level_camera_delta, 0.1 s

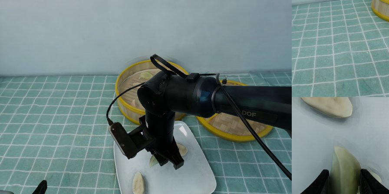R 19 466 244, 1 100 -1, -52 1 85, 29. L -267 401 153, 7 40 91, 99 9 -11, 99. Camera 538, -2 72 69, 100 3 0

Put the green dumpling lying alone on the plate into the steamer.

R501492504500501501495
